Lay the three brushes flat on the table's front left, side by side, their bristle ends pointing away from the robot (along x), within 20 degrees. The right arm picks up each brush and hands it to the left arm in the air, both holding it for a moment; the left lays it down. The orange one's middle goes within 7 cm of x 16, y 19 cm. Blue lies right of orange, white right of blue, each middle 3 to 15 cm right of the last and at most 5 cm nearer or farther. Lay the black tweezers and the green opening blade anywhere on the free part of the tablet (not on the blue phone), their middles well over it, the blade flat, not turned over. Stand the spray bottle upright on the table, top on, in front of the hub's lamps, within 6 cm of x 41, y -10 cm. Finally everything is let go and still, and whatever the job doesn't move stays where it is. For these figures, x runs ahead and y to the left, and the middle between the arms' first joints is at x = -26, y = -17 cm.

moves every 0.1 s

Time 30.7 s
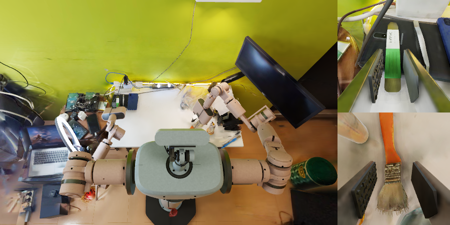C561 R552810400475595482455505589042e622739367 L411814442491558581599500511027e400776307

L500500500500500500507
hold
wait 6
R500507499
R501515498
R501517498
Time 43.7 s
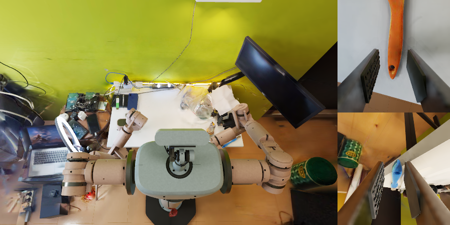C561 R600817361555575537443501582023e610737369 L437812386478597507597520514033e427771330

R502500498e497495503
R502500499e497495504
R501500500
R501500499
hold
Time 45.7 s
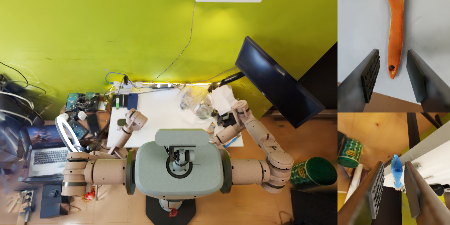C561 R604817362555575537443501582023e610732372 L437812386478597507597520514033e427771330

R502500501
R502500502
R502500502
R503500501
R503500501
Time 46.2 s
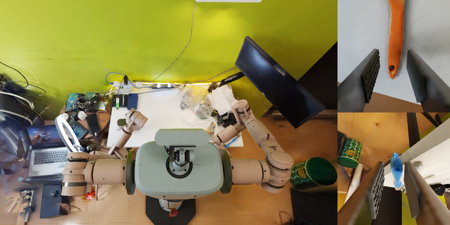C561 R605817362555575537443501582023e611732373 L437812386478597507597520514033e427771330

R502500501e498493504
R502500501e496493504
R501500502
R502501502
R502501502
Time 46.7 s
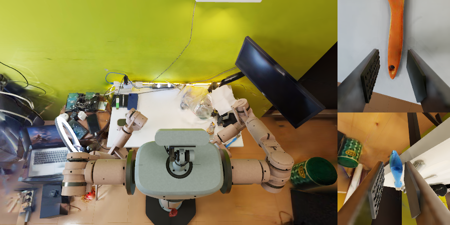C561 R606817363555575537443501582023e611730374 L437812386478597507597520514033e427771330

R502500501
R502500501
R502501502
R501501501
R500500500
hold
R500499500
R500499499
hold
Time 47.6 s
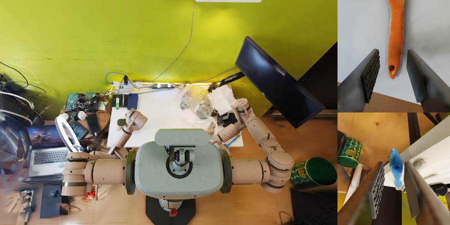C561 R606817363555575537443501582023e611730374 L437812386478597507597520514033e427771330

hold
hold
R500500501500500500484
R500500500500500500484
R500500500500500500492
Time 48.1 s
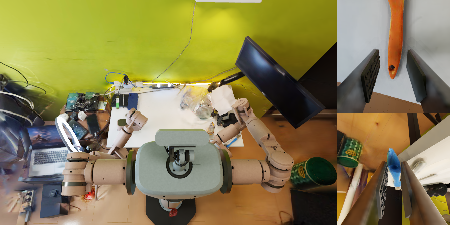C561 R606817363555575537443501582015e611730374 L437812386478597507597520514033e427771330

R500500500500500500493
R500500500500500500493
hold
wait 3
R499493500500501500490 L502498499500498499500
R498486501500502500490 L503497499499496499500
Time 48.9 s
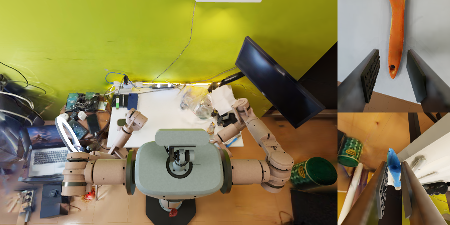C561 R606816363555575536444501583015e611728374 L437812385478597506597520516033e428771331

R491477503500512501490 L507499502497489498500
R485471504499521502490 L511501504495483496500
R476466507499530502490 L513500510493478493511e513484524
R471464509500536503490 L513499515491474491511e508479532
R468465510500538503490 L510494522491476490500
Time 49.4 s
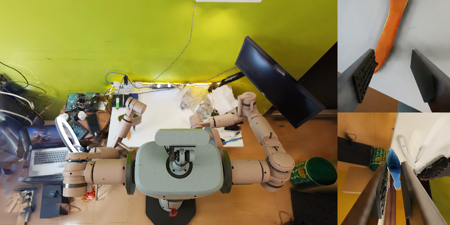C561 R596800365563577507488501599015e609721377 L442812389490599489586515548043e433764340

R467467510500538503490 L508490526491479489500
R465470511501538503490 L507487528492482489500e490473536
R464472512501538503490 L505486528494485490500e483474534
R463475512501538503490 L502486526495490491500
R462477513502539503490 L503487522496491492500
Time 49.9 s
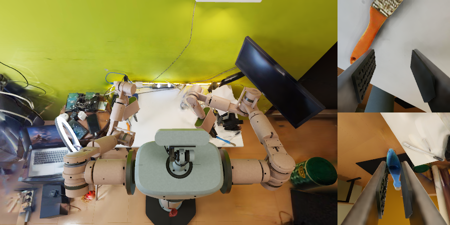C561 R578786371549580467555500583015e604715379 L446807402513596476572507569043e430751356

R461479514502539503490 L504487520497492493500
R461480515502538503490 L504488518497493494500e485481519
R460484517502538502490 L505489516497493495500e484482517
R460486518502538501490 L503490514497494496500
R460489518502538501490 L505490513498495496500
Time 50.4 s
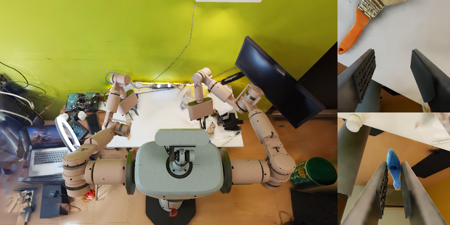C561 R557777379516583447596499526015e600710380 L448801410525593473564505577043e425742364

R459491519503537501490e499503500 L506490513498495496500
R459494520503537501490e501508499 L507491512498494496500
R459497521502538501490 L508491511498494496500e491488509
R460501522502538500490 L509492509498495496500e490490507
R460502522502537500490 L507493509499495497500
